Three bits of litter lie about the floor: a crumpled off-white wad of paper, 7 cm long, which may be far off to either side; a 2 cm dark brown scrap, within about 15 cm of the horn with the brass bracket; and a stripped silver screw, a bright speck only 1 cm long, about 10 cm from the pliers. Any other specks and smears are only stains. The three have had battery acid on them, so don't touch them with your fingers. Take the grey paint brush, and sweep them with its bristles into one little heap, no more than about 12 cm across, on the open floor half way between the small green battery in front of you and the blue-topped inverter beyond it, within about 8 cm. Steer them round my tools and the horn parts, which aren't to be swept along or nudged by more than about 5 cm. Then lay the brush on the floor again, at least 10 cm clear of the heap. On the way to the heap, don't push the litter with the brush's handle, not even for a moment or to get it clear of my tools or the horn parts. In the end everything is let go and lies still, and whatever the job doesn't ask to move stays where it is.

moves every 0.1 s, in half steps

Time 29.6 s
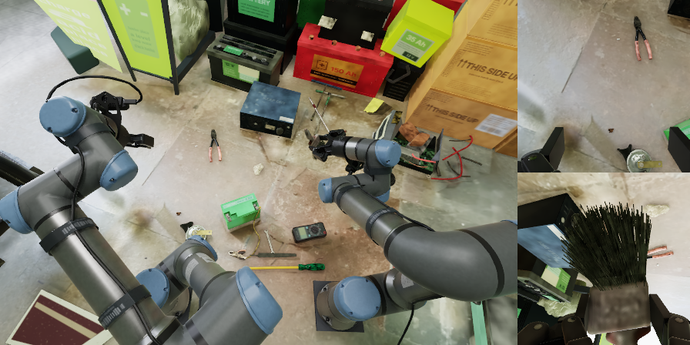C558 R558707409450562561437523425053 L411668373501589545600499501088

R576446412522506498490
R545470444514504497490
R518490473
R505502492
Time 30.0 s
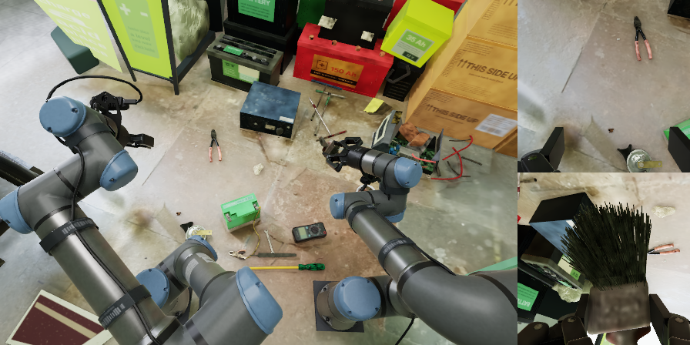C558 R566701399452557567436530429053 L411668373501589545600499501088

R500504500
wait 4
L507500507500500496500
L526500522497502486500
L558498545492506471500
L593496566488508457500
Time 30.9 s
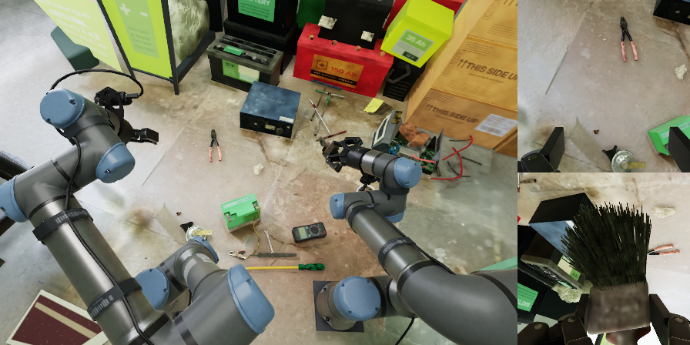C558 R566701399452557567436530429053 L417668378512590543599487499088

L626496583480508446500
L657498591471506437500
L687500594459506432500
L711506590448506431500
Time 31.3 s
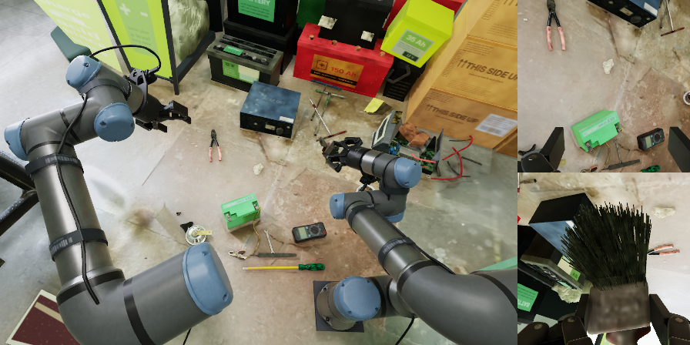C558 R566702399452557567436530429053 L447668394548584524587450502088

L732512582435506436500
L747518569424504444500
L759526552418502453500
L760538534413502463500
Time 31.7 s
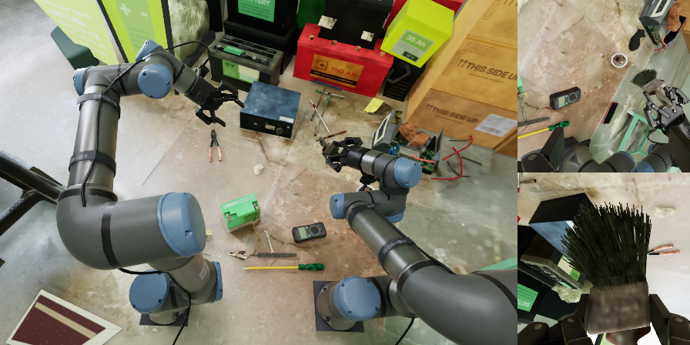C558 R566702399452557567436530429053 L485671405573568491567430525088

L756548515414502473500
L739554500417504483500
L714556486426502492500
L680552479438504497500
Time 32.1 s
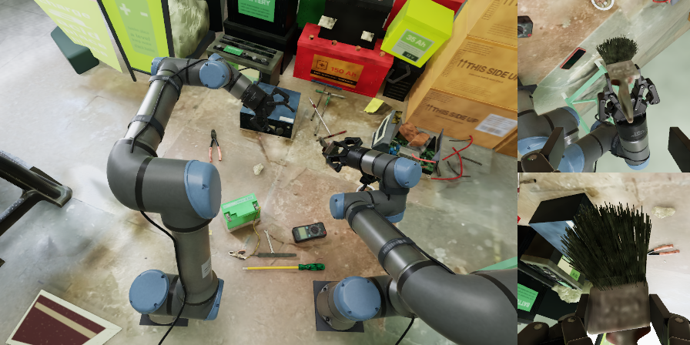C558 R566702399452557567436530429053 L533681406581542458559447561088

L636544477454502500500
L586528485472502502500
L537514493486500501500
L508504499
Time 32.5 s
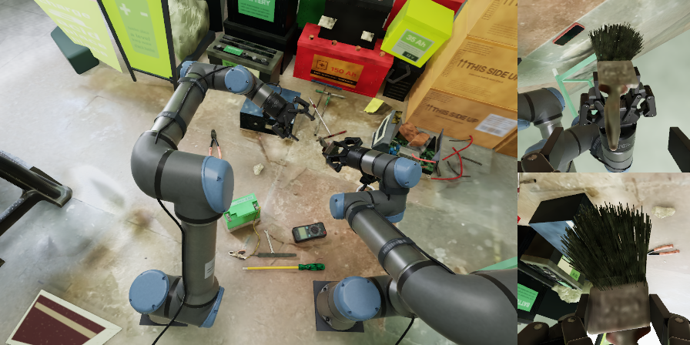C558 R566702399452557567436530429053 L548686403580534451560458568088

hold
hold
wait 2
L508504497502500502500
L525512486502498504500
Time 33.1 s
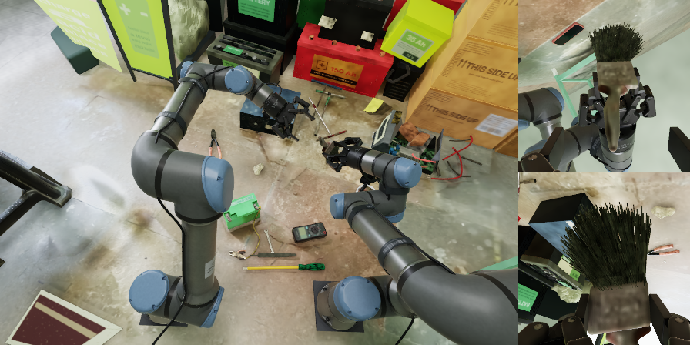C558 R566702399452557567436530429053 L548686403580535451560458568088

L547520472503498506500
L558520459503496506500
L556516458503496506500
L541510467
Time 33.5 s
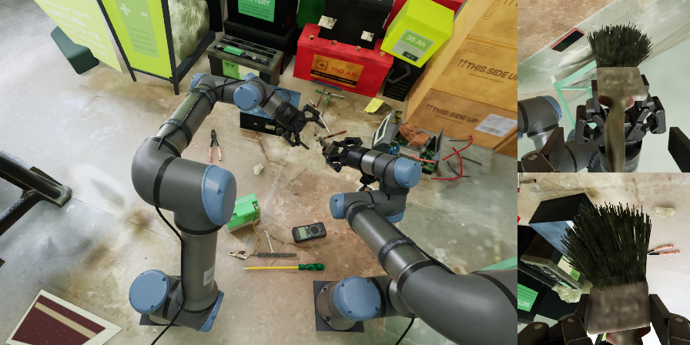C558 R566702399452557567436530429053 L558690397580539454560459569088

L519502484
L507498493
L500496496
hold
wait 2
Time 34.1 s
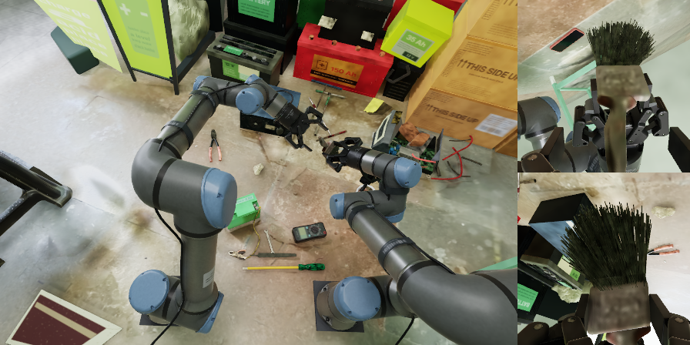C558 R566702399452557567436530429053 L559690396580539454560460569088

L500498498500500500460
L500500498500500500460
L500500500500500500460
L500500500500500500460
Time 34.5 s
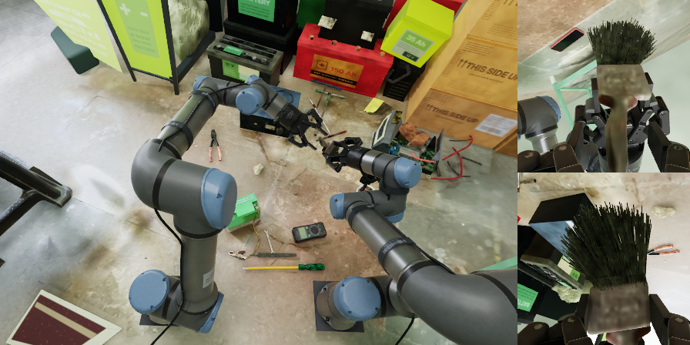C558 R566702399452557567436530429053 L559690396580539454560460569052

L500500500500500500460
L500500500500500500460
L500500500500500500466
L500500500500500500480
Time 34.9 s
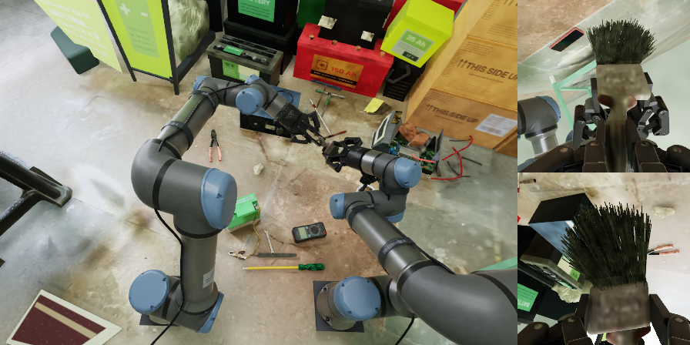C558 R566702399452557567436530429053 L559690396580539454560460569019

L500500500500500500481
L500500500500500500481
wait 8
R500500500500500500531
R500500500500500500531
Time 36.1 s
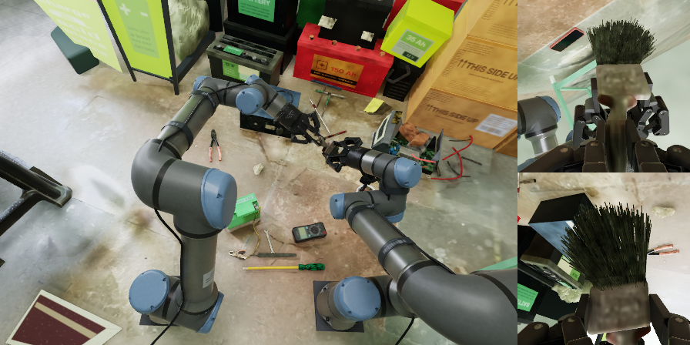C558 R566702399452557567436530429053 L559690396580539454560460569019

R500500500500500500531
R498500500500498500524
R500500500500500500511
hold
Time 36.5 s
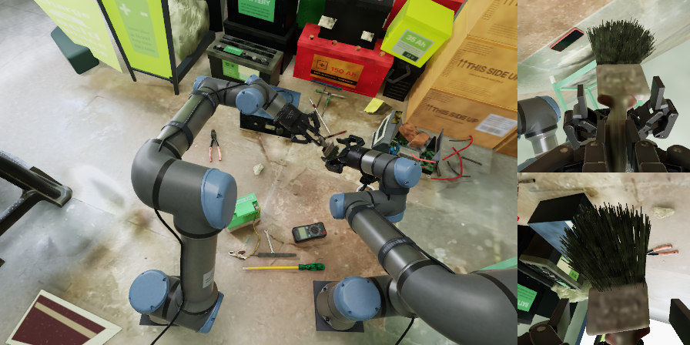C558 R566702399452557567436530429084 L559690396580539454560460569019

hold
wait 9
L494506505502500500490
L474524520510502505490
L446550544519506510490
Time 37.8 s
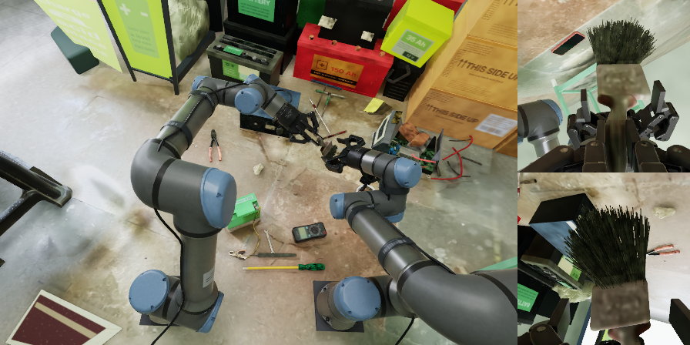C558 R566702399453557567436530429084 L558691397579540454560459568019

L412580567527510514490
L382602587535512519490
L351616602540514525490
L322628616544516532490
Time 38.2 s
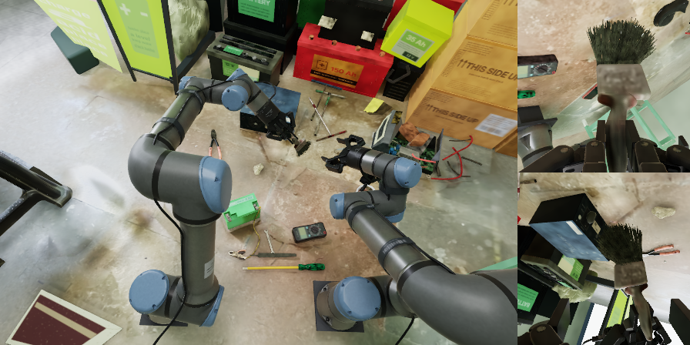C558 R566702399453557567436530429084 L534710413568561460572454552019

L295634621543520536490
L271632625543522540490
L253626620539522543490
L240616613534522545490
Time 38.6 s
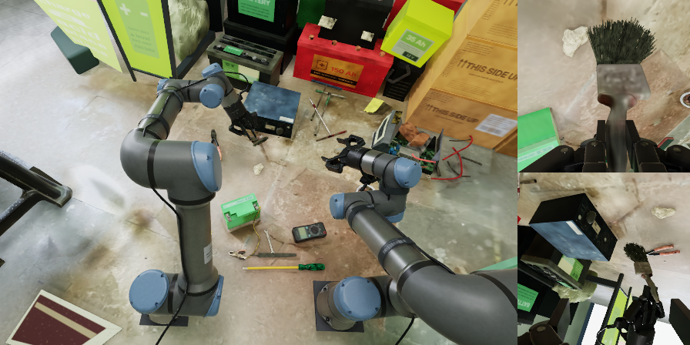C558 R566702399453557567436530429084 L493734435545585472588464530019

L237604600528522545490
L240588587522520544490
L256572568517518542490
L281556550513514539490
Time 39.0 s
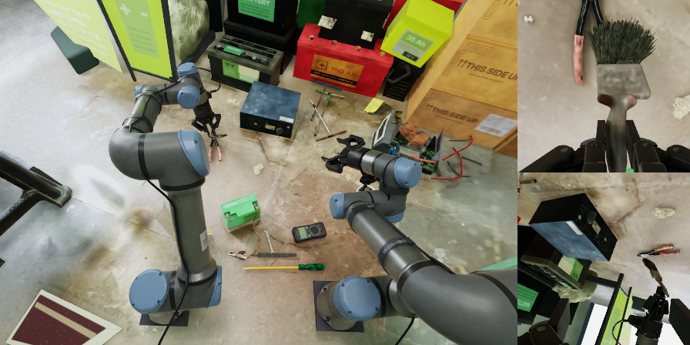C558 R566702399453557567436530429084 L447749450516597481598486514019

L316542537509512533490
L359528524504508524490
L413520511501506514490
L461508505500502506490
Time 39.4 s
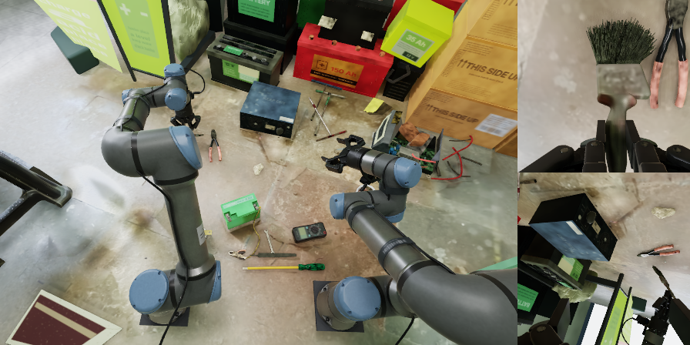C558 R566702399453557567436530429084 L424753454502599483600500509019

L490504501
hold
hold
hold
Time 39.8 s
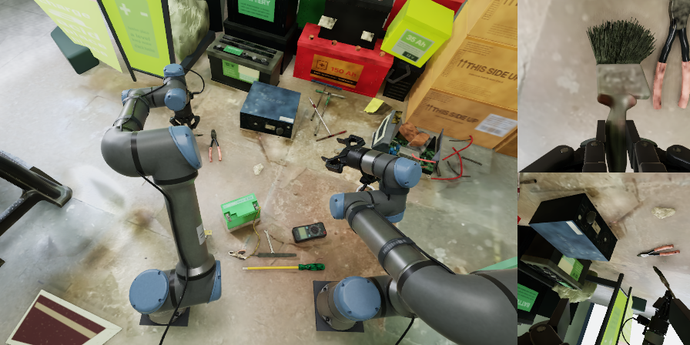C558 R566702399453557567436530429084 L423753454501599483600500509019

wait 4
L500512498
L502524494
L503534492
L503534492
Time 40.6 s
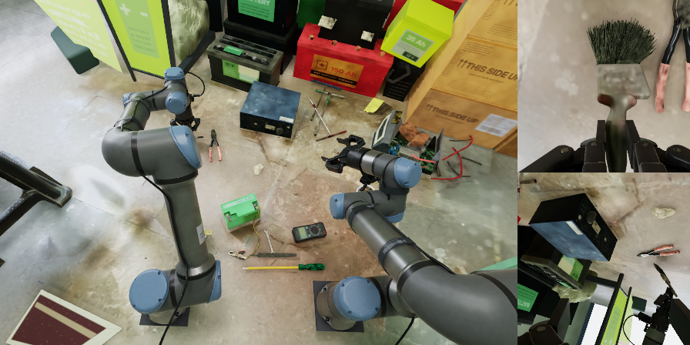C558 R566702399453557567436530429084 L423757453501599483600500509019

L502524494
L502524494
L503526492
L503534492
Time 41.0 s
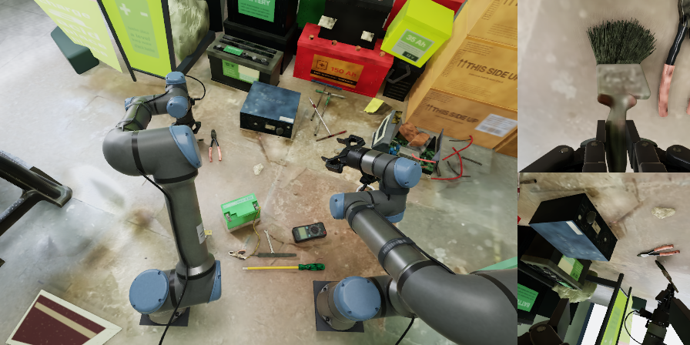C558 R566702399453557567436530429084 L423762453501599483600500509019

L503534490
L502524494
L503512484
L504502474
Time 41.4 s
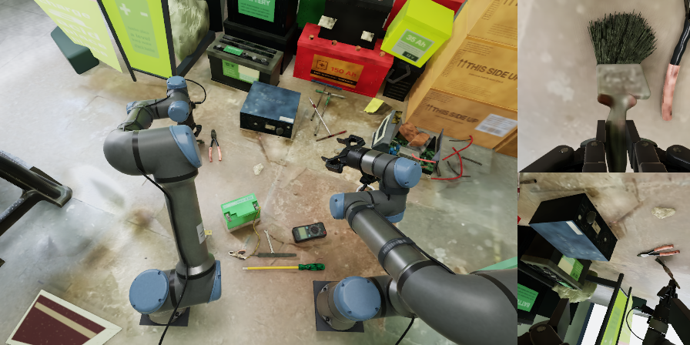C558 R566702399453557567436530429084 L424766451501599483600500509019

L505500464
L503496466
L503496466
L503496468
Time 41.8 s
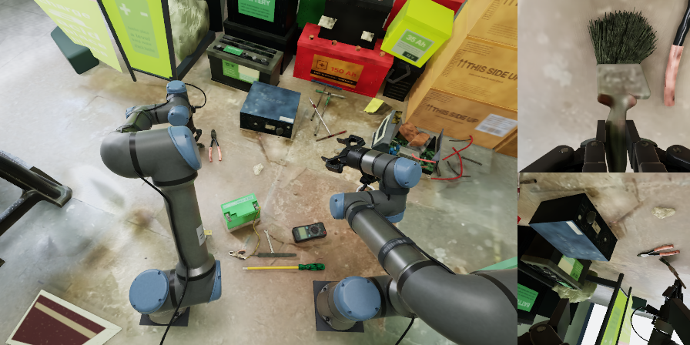C558 R566702399453557567436530429084 L424766445501599483600500509019

L503496468
L503498468
L503498466
L503498466
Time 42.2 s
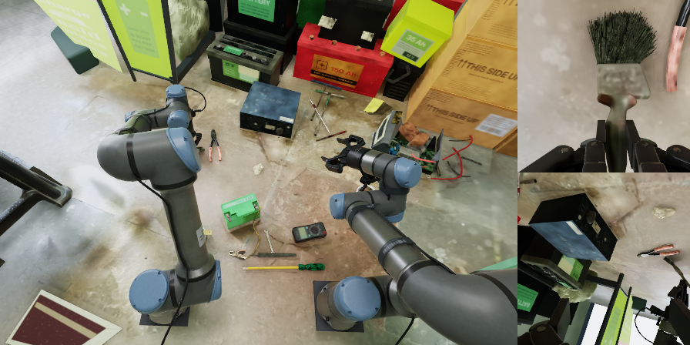C558 R566702399453557567436530429084 L425766440501599483600500509019

L501496466
L501496468
L503498468
L505498468
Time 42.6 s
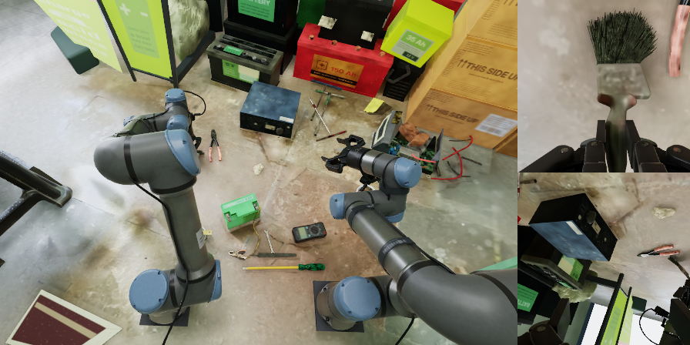C558 R566702399453557567436530429084 L425766433501599483600500509019

L503498466
L503496466
L503498466500498500490
L503498468
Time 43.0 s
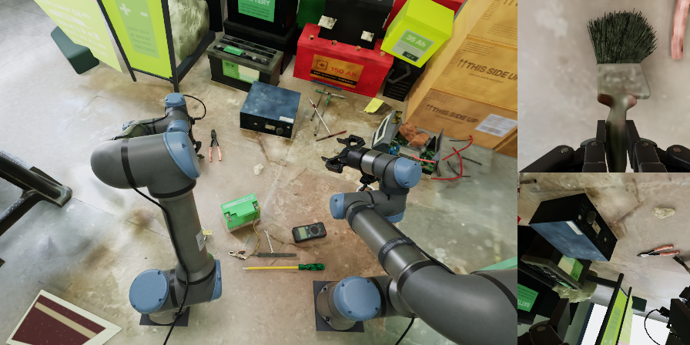C558 R566702399453557567436530429084 L426766427501599483600500510019

L505498468500496500490
L507498468
L509498467500494500490
L507498466
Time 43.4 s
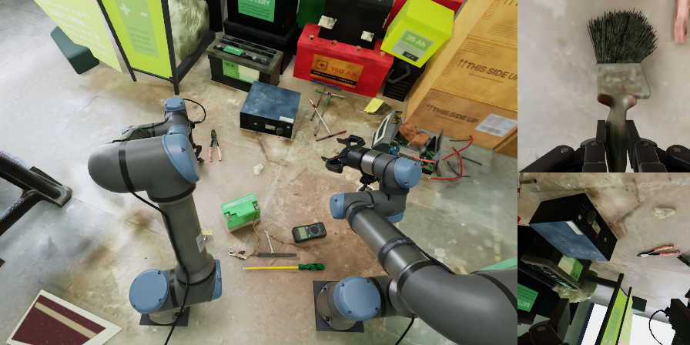C558 R566702399453557567436530429084 L427766422502598483599500512019

L507496466500494500490
L507498468500494500490
L510498471502488500490
L514498471502484500490
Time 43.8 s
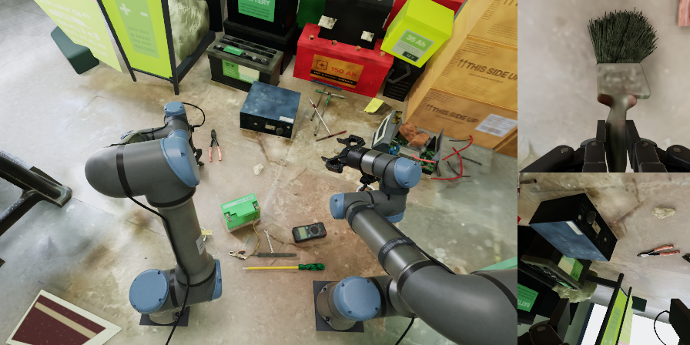C558 R566702399453557567436530429084 L428766417502598483599500516019

L518498471500482500490
L518498471500482500490
L516498475500484500490
L522498480500478500490
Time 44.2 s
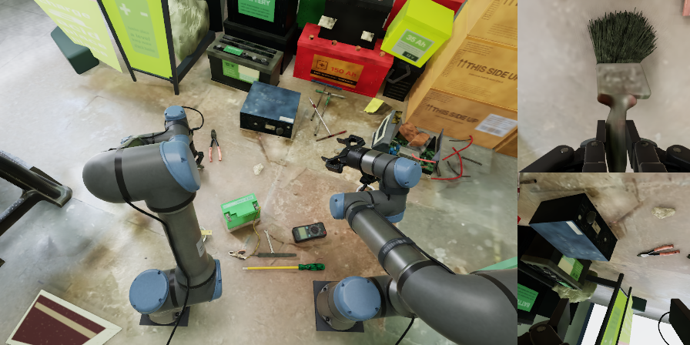C558 R566702399453557567436530429084 L431766411505599484596500529019

L526498482500472500490
L527498484500472500490
L527498488500470500490
L531498493500466500490
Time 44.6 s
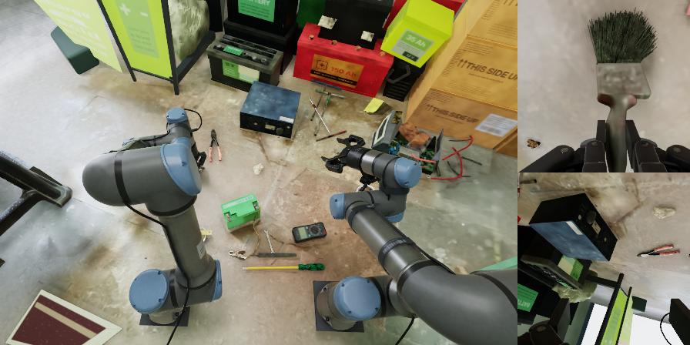C558 R566702399453557567436530429084 L435766409507598484589501546019

L527498494500472500490
L526498496502470500490
L528498500500466500490
L522498500500470500490
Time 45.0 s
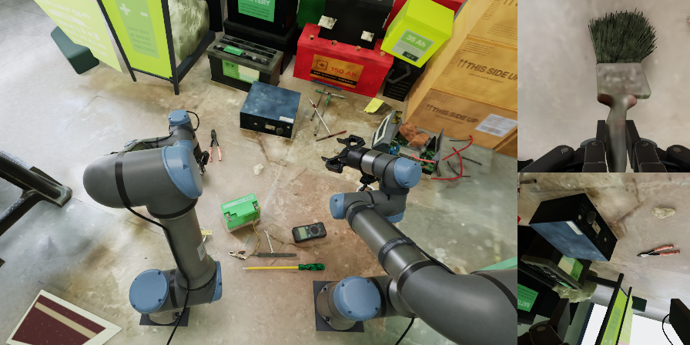C558 R566702399453557567436530429084 L440766409510599486577501563019

L522498502500472500490
L526498506500468500490
L533500509500456500490
L531498511500456500490
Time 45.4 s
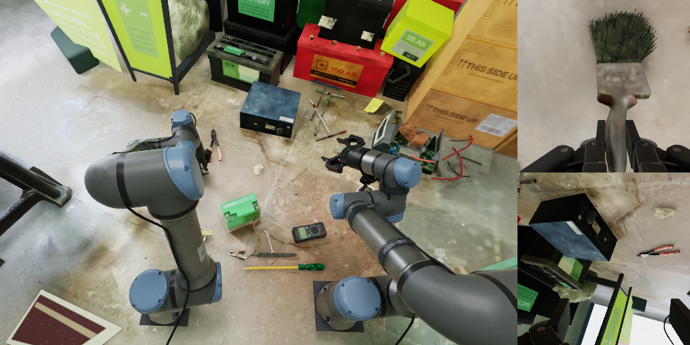C558 R566702399453557567436530429084 L445765410513599489562501579019

L529500514500456500490
L529500514500456500490
L529502516500454500490
L529500518500456500490
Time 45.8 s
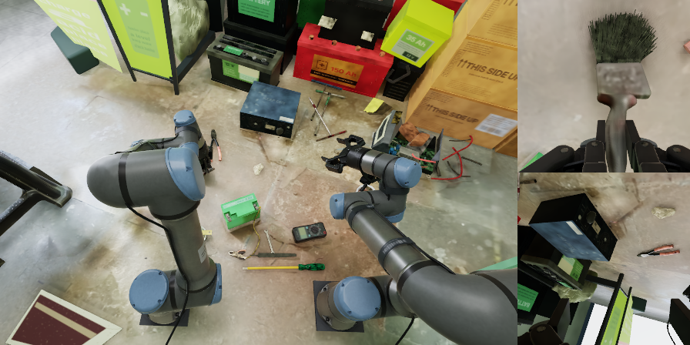C558 R566702399453557567436530429084 L449765413515599493537500593019

L529502518500456500490
L526500520500456500490
L517500515500472500490
L517500513500474500490
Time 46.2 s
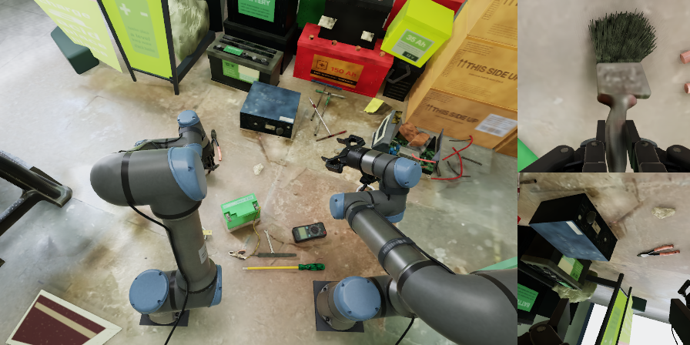C558 R566702399453557567436530429084 L453765416517599497514501599019

L521500518500472500490
L521500516500470500490
L521500516500474500490
L523500516500476500490
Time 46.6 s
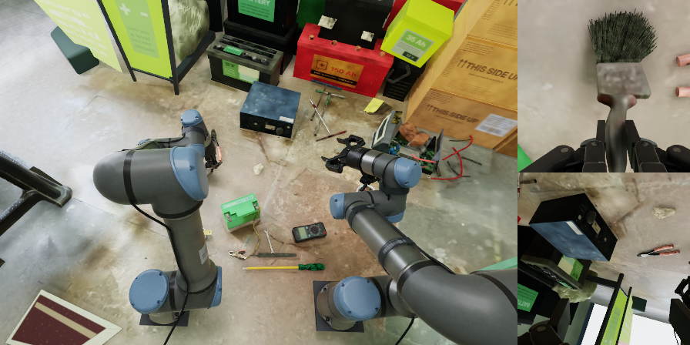C558 R566702399453557567436530429084 L457765419517599500497501600019

L528500520500472500490
L529500518500478500490
L531500515500482500490
L531500513500486500490
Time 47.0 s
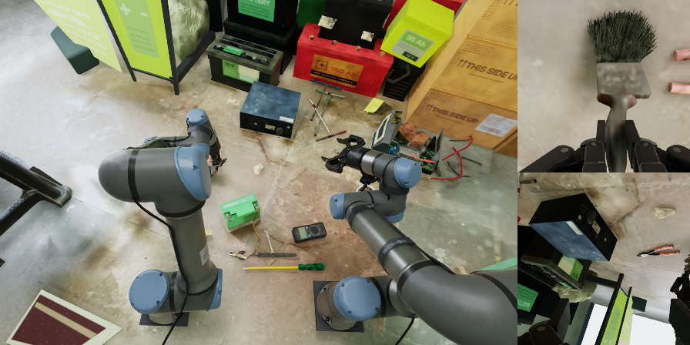C558 R566702399453557567436530429084 L462765422517599502483501599019

L531500513500486500490
L531500515500488500490
L525500510500490500490
L525498510
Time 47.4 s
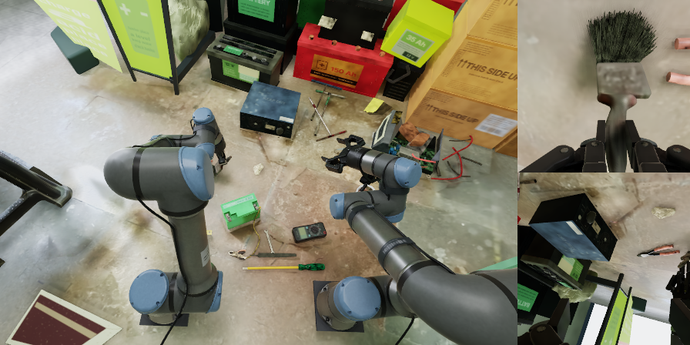C558 R566702399453557567436530429084 L467765425516599503476501597019

L527500508
L533500509500498500490
L534500507
L533500509
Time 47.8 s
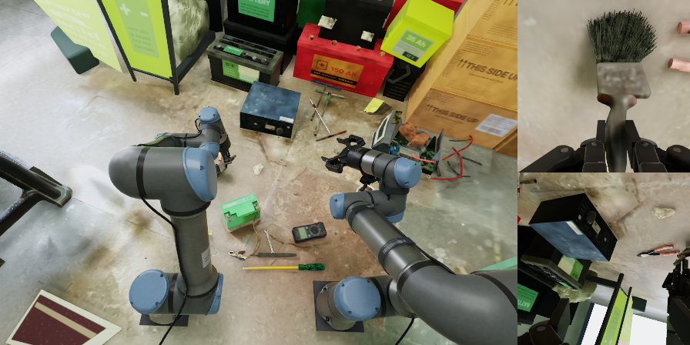C558 R566702399453557567436530429084 L471765426516599503474501597019

L531500509500498500490
L531500509
L532500507
L533500509
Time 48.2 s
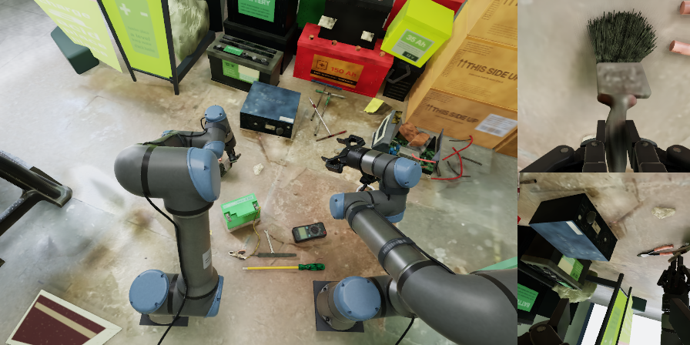C558 R566702399453557567436530429084 L477765428516599504474501596019

L534500507
L533500509
L532500507
L532500507
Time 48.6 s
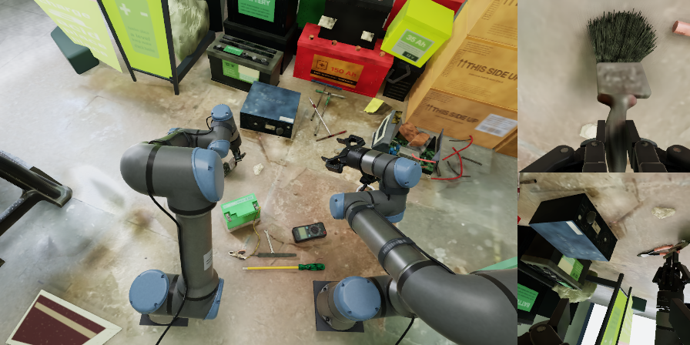C558 R566702399453557567436530429084 L483765430516599504474501596019

L532500507
L534500507
L534500507
L534500507
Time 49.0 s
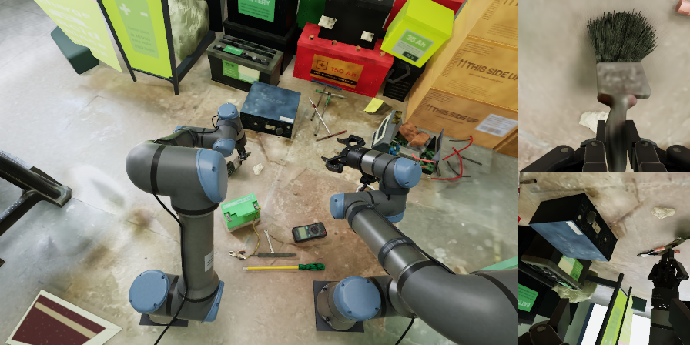C558 R566702399453557567436530429084 L489765431516599504474501596019

L532500507
L532500507
L534500507
L534502507
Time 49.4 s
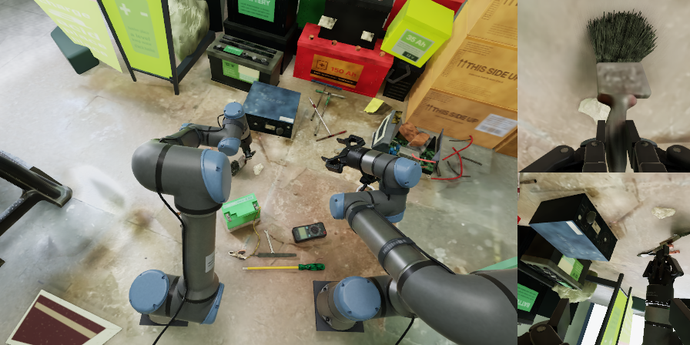C558 R566702399453557567436530429084 L494765432516599504474501596019

L534500507
L534500507
L532500507
L532502507
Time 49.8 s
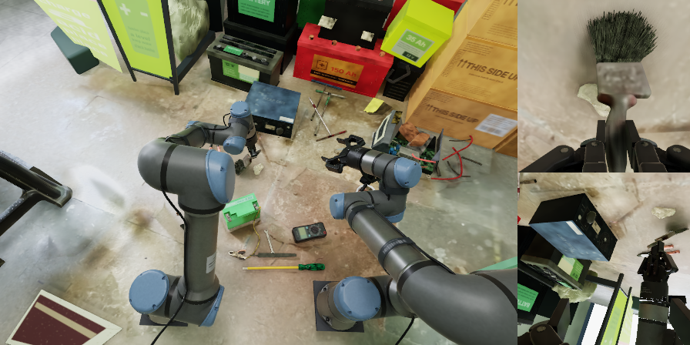C558 R566702399453557567436530429084 L500765434516599504474501596019

L532500507
L533500509
L534500507
L534500507
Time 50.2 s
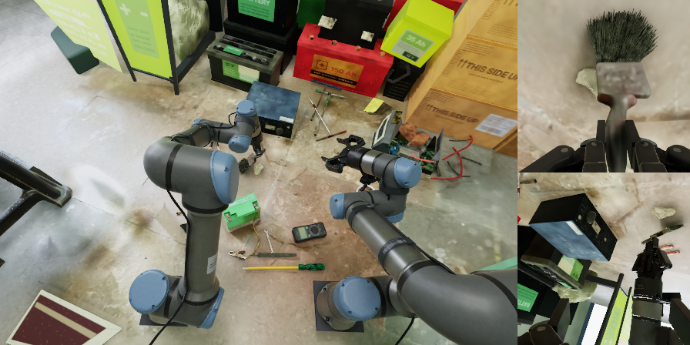C558 R566702399453557567436530429084 L506765436516599504474501596019

L532500507
L532500507
L532500507
L534500507
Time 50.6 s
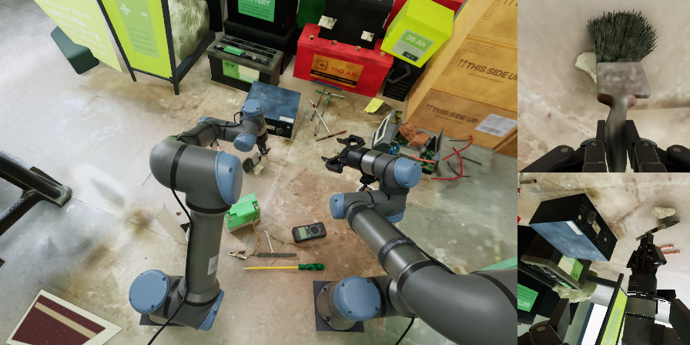C558 R566702399453557567436530429084 L511765437516599504474501596019

L534500507
L534502507
L532500507
L516490503
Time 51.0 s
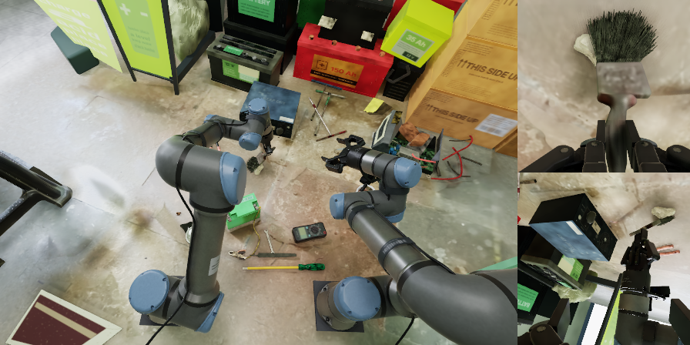C558 R566702399453557567436530429084 L517765439516599503474501596019

L500478498
L492468495
L494464498
L498464498
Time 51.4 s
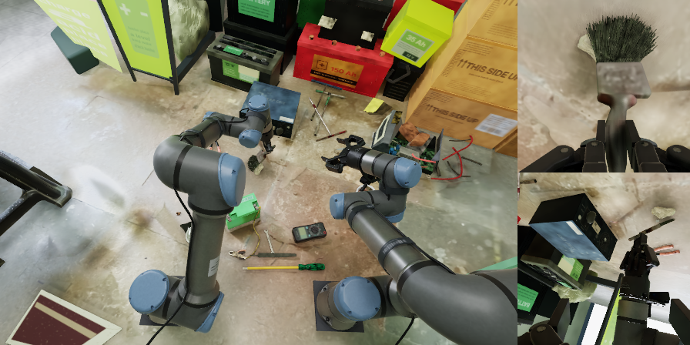C558 R566702399453557567436530429084 L516761438516599503474501596019

L498462502
L498462500
L498462500
L498462500
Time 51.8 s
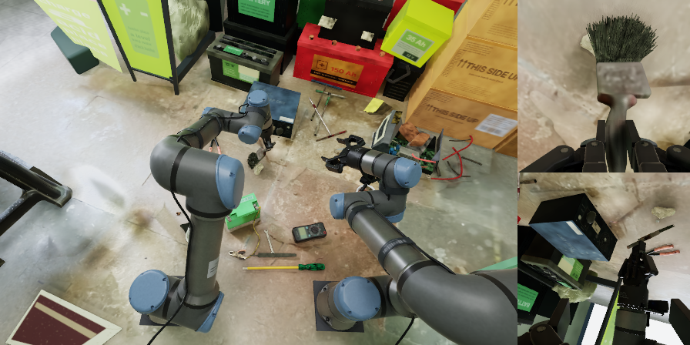C558 R566702399453557567436530429084 L516755438516599503474501596019

L498466502
L498478500
L498488500
L500494500
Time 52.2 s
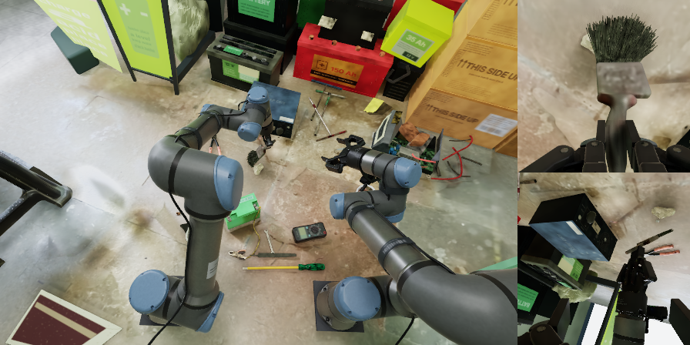C558 R566702399453557567436530429084 L516752438516599503474501596019

hold
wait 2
L486494499502498500490
L444490495500496500490
L385482486500492500490
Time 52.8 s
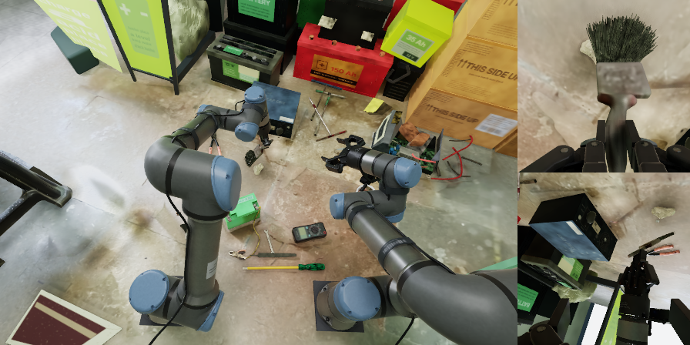C558 R566702399453557567436530429084 L510750438516599504472501596019

L328476472500488498490
L290474446500484498490
L268476420500482498490
L264482390500482498490
